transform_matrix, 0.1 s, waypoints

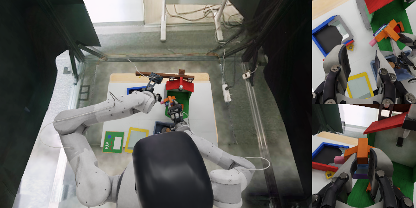R 472 -68 214, 95 31 -5, 31 -95 2, 16. L 481 24 312, 55 -27 -79, -44 -90 0, 42. Camera 29 17 1239, 39 1 -92, 0 -100 -1
right matrix: 0.043 0.310 0.950 0.472 0.033 -0.950 0.309 -0.068 0.999 0.018 -0.051 0.214; gripper: 0.016
left matrix: 0.712 -0.440 0.548 0.481 -0.347 -0.898 -0.270 0.024 0.611 0.002 -0.792 0.312; gripper: 0.042

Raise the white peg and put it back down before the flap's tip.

right matrix: 0.045 0.227 0.973 0.472 0.020 -0.974 0.226 -0.078 0.999 0.009 -0.049 0.214; gripper: 0.000
left matrix: 0.710 -0.434 0.554 0.485 -0.341 -0.901 -0.269 0.020 0.616 0.002 -0.788 0.322
